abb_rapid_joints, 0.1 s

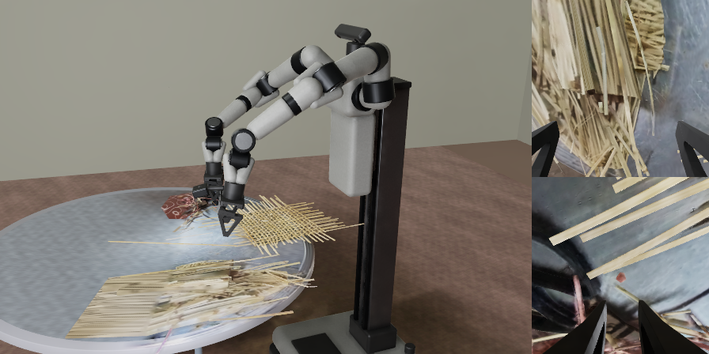R joints -40 54 -55 -92 -50 -39 -59, 409 -229 49, 0 -1 -100, 34 94 0, 23. L joints -85 26 -108 -50 105 43 -12, 507 269 160, 20 -5 -98, -29 -96 -1, 89. Camera 910 1703 847, -32 -88 -34, -94 34 0
T_ROB_R: MoveAbsJ [-39.8,54.3,-54.9,-92.1,-50.1,-38.9,-58.8], vmax, fine, tool0;
T_ROB_R: g_MoveTo 23.4;
T_ROB_L: MoveAbsJ [-84.9,26.3,-107.8,-50.4,105.4,43.1,-11.6], vmax, fine, tool0;
T_ROB_L: g_MoveTo 88.7;

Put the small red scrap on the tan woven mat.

T_ROB_R: MoveAbsJ [-39.0,53.4,-54.3,-90.5,-51.2,-39.6,-57.7], vmax, fine, tool0;
T_ROB_R: g_MoveTo 23.6;
T_ROB_L: g_MoveTo 89.6;
